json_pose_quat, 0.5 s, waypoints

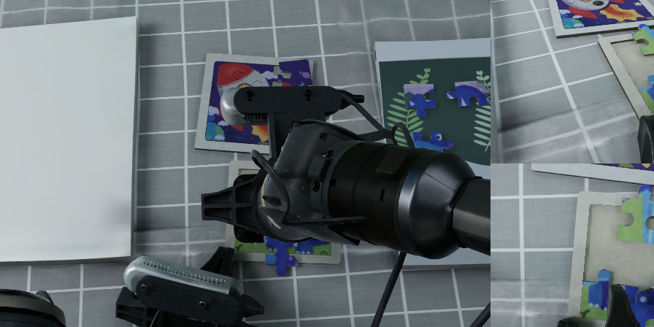R 249 -1 43, 29 7 -95, 5 -100 -5, 34. L 210 50 14, 88 -23 -42, -26 -97 -1, 0. Camera -25 19 711, 43 2 -90, 1 -100 -2
{"right": {"position": [0.249, -0.001, 0.043], "rotation": [0.030, -0.988, -0.020, -0.149], "gripper": 0.034}, "left": {"position": [0.210, 0.050, 0.014], "rotation": [0.065, 0.835, -0.113, 0.535], "gripper": 0.000}}

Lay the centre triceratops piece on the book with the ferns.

{"right": {"position": [0.245, 0.004, 0.041], "rotation": [0.025, -0.988, 0.016, -0.153], "gripper": 0.035}, "left": {"position": [0.209, 0.050, 0.014], "rotation": [0.063, 0.838, -0.112, 0.530]}}
